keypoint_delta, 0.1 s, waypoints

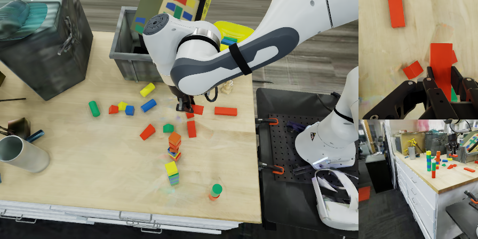R 38 696 407, 28 96 -7, -23 0 -97, 29. Camera 824, 0 89 46, 100 0 0

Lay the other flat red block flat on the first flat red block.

R548508515491501479506501533
